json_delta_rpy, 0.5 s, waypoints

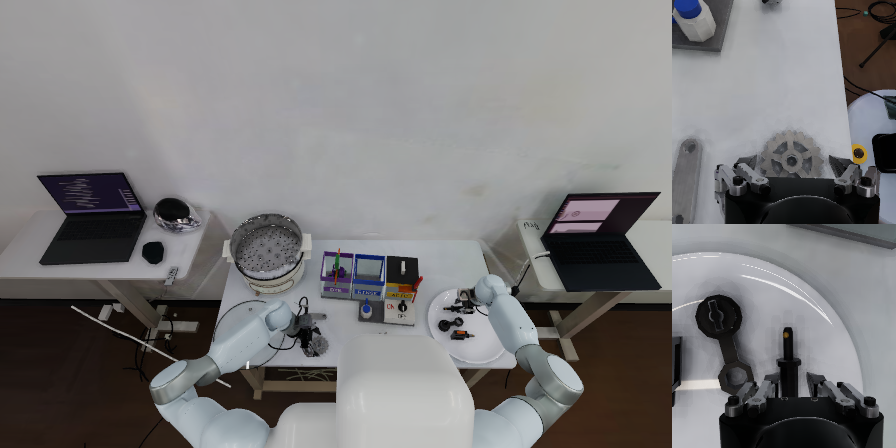R 572 -445 25, 25 10 -96, 97 0 25, 32. L 417 118 15, 0 -42 -91, -100 1 0, 85. Camera -68 36 1339, 64 1 -77, 1 -100 -1

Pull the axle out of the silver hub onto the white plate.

{"right": {"position": {"x": -19.2, "y": 9.9, "z": 54.8}, "rotation": {"roll": 1.7, "pitch": -0.6, "yaw": -0.8}}, "left": {"position": {"x": -3.1, "y": 3.0, "z": 59.7}, "rotation": {"roll": 0.7, "pitch": -5.5, "yaw": -2.5}, "grip": 0.96}}
